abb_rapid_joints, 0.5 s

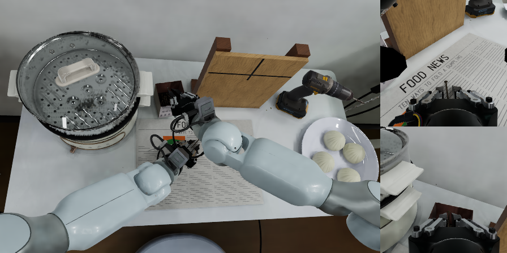R joints -7 77 -52 66 74 -16 31, 689 92 111, 75 33 -57, 41 -91 1, 12. L joints 1 -56 80 -80 -73 1 -9, 543 0 12, 52 -56 -64, -74 -67 0, 19. Camera 304 196 864, 33 -20 -92, -7 -98 18
T_ROB_R: MoveAbsJ [-6.9,76.8,-51.6,65.7,74.1,-16.0,31.4], vmax, fine, tool0;
T_ROB_R: g_MoveTo 12.0;
T_ROB_L: MoveAbsJ [0.8,-55.8,80.4,-80.0,-73.0,1.2,-9.4], vmax, fine, tool0;
T_ROB_L: g_MoveTo 18.7;

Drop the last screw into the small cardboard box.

T_ROB_R: g_MoveTo 87.6;
T_ROB_L: MoveAbsJ [0.9,-55.6,80.6,-79.6,-72.9,0.9,-9.0], vmax, fine, tool0;
T_ROB_L: g_MoveTo 0.0;
